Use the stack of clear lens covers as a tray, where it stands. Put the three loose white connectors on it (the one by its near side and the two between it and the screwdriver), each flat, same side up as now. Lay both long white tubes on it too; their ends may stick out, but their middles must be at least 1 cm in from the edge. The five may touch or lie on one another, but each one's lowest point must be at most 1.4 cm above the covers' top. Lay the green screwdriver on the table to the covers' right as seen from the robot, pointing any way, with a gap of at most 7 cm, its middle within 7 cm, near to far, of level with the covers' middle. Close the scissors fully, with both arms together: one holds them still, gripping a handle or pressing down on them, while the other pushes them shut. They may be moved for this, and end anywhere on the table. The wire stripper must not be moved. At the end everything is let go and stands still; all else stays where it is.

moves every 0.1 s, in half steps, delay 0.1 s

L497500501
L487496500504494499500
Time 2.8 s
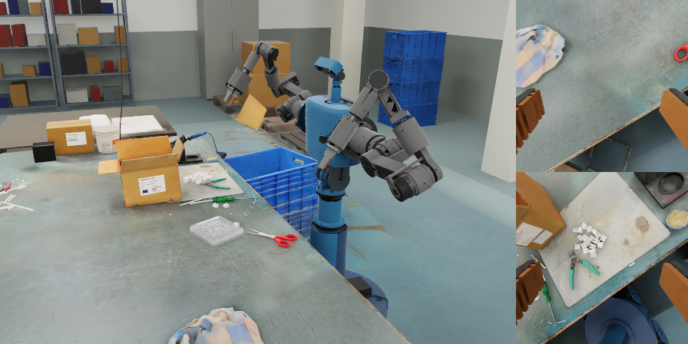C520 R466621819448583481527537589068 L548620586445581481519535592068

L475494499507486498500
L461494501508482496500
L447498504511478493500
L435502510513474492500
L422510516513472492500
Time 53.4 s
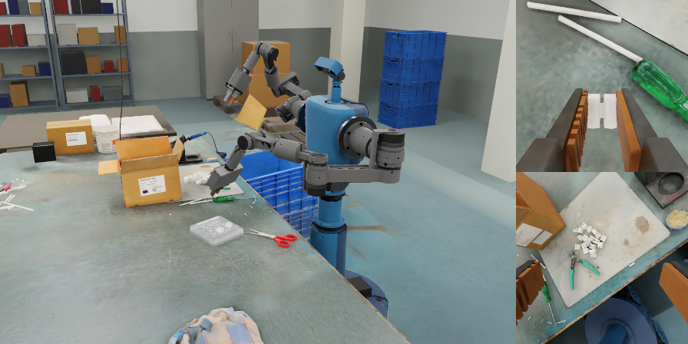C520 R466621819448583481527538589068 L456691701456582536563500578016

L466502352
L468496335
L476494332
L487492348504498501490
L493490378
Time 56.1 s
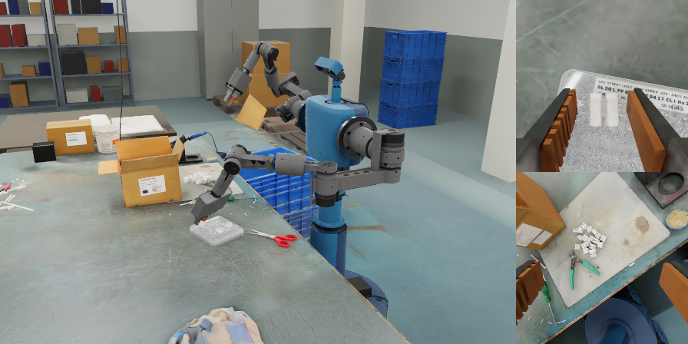C520 R466621819448583481527538589068 L448693649456582535562499578029

L512428496498502499491
L525456490496502499491
L517482489
L504496495
L501500498
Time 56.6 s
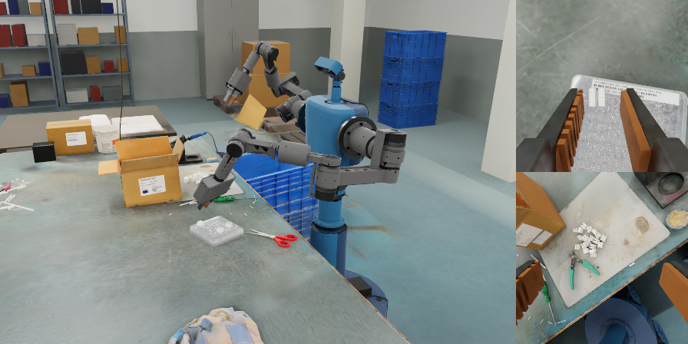C520 R466621819448583481527538589068 L452680648457583535563500578021

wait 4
L503500497
L510504489499500497500
L523506477
L538510465498500495500
L550514454496502492500
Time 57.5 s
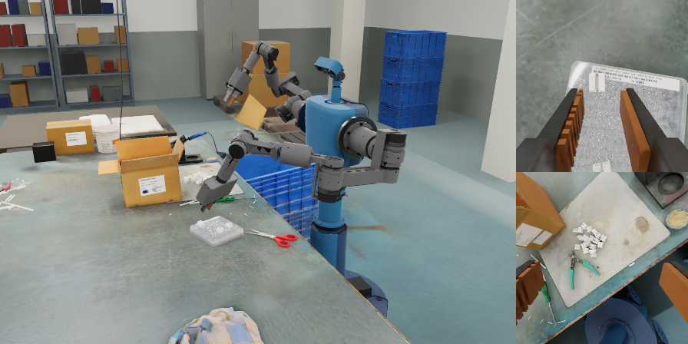C520 R466621819448583481527538589068 L455681645458584534563500577021

L561516450496502492500
L574516444495500492500
L584518443495502492500
L594520445494502494500
L602520447492500493500
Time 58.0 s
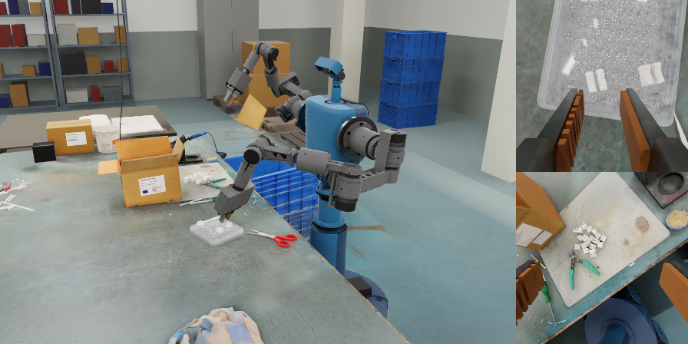C520 R466621819448583481527538589068 L475686632465589531565499576021

L606520453493500491500
L606520460493500491500
L605520468492502493500
L601518475494502494500
L592514480496500494500
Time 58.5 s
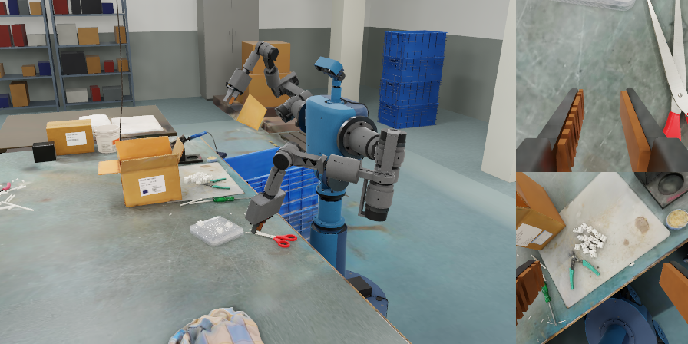C520 R466621819448583481527538589068 L503691622472593525566499575021

L581512487495500496500
L567510492495500496500
L549508494
L527504497
L511502498
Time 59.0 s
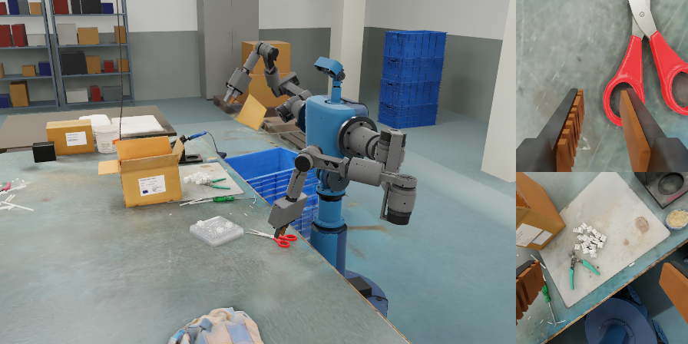C520 R466621819448583481527538589068 L521694619476594522566500575021

hold
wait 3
R496500499
R486502497506504500500
R470506494513508498500
R456510486520508499500
